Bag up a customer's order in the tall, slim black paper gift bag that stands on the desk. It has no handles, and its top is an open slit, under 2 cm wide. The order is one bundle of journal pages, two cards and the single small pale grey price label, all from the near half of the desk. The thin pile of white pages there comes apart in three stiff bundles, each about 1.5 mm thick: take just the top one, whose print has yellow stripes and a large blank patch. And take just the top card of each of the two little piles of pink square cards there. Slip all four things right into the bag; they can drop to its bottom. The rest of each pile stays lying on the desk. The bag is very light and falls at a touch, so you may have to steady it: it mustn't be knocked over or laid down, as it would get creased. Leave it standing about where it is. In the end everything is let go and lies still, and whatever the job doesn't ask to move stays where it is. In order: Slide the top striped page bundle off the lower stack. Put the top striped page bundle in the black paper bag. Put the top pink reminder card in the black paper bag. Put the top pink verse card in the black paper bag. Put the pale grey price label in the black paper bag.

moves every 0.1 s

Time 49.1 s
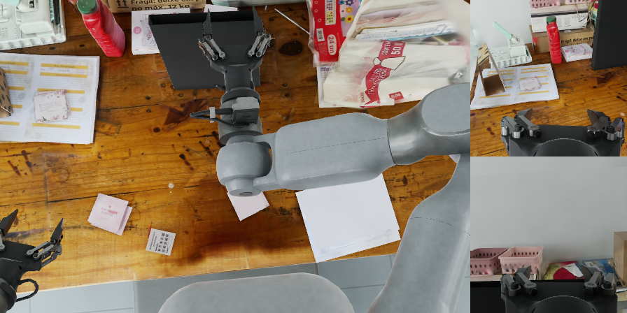C575 R499749388488507599599500512083e584700313 L403782299518560578597503475090e412737155

R516493479495495499500 L513527506485501504500
R514494485496496499500 L513514507491502502500
R520494487497497499500 L515521500488504502500e419447532
R525495481495495498500 L515529504484502504500e399435564
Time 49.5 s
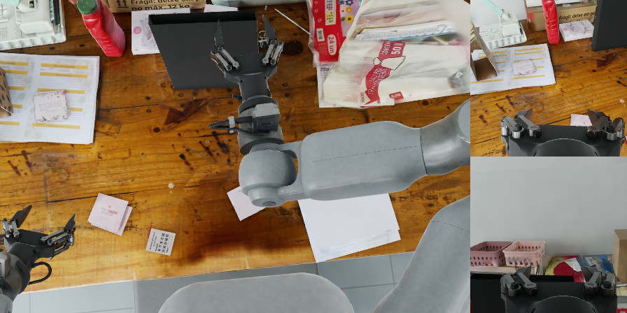C575 R503747383482512598598500518083e592696308 L406788302517570569597501475090e388727163

R521497487496497499500 L512523500488503504500
R526497492498498500500 L511520499489503503500
R530501489496496499500 L511524502486501503500e454472571
R532501490496499498500 L508517505490503504500
